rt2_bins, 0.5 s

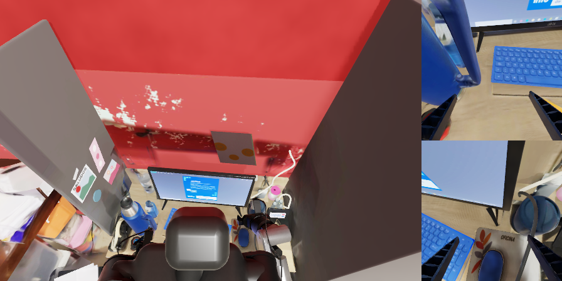R 325 -265 167, 61 18 -77, 17 -98 -9, 101. L 234 214 114, 80 -13 -59, -16 -99 0, 101. Camera -88 -57 1255, 65 -1 -76, -1 -100 1

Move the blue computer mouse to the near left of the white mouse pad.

0 86 153 75 108 168 95 0 128 128 128 128 128 128 0
